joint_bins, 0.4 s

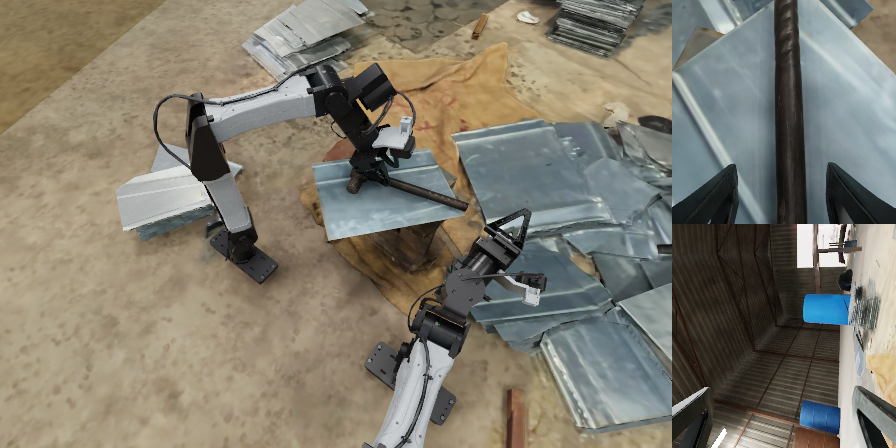R joints 10 24 15 28 18 85, 256 -267 341, 94 -14 32, 32 -2 -95, 85. L joints -33 87 91 -63 22 38, 276 10 279, 21 -58 -79, -97 -25 -7, 54. Camera -238 -241 886, 45 35 -82, 62 -79 0

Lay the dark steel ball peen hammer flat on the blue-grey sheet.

128 128 128 128 128 128 221 135 134 173 86 131 135 182
